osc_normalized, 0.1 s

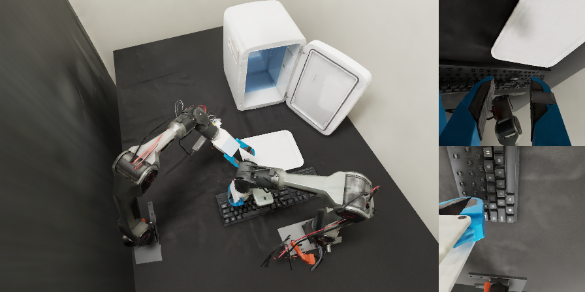R 125 -16 48, 3 3 -100, -97 -26 -3, 0. L 263 -78 111, -20 -61 -77, 69 -64 33, 49. Camera -135 26 955, 48 0 -88, -2 -100 -2

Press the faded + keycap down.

[0.000, 0.000, 0.000, 0.000, 0.000, 0.000, 1.00, 0.000, 0.000, 0.000, 0.000, 0.000, 0.000, 0.27]
